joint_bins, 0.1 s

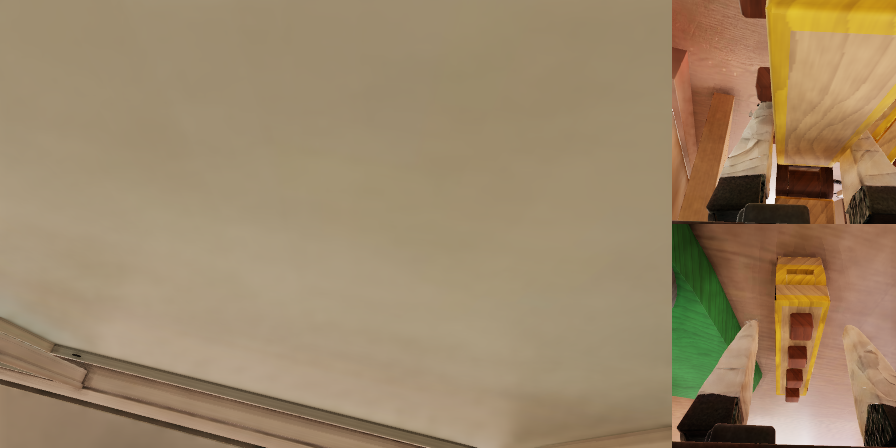R joints 59 149 -79 -32 -39 112, 63 78 65, -4 18 -98, -98 -18 1, 49. L joints -36 86 -53 12 42 44, 244 228 225, -9 24 -97, -97 -25 3, 31. Camera 521 97 952, -45 -9 -89, -19 98 0

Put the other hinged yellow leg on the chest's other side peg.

127 130 126 128 129 127 125 128 128 128 128 128 128 0
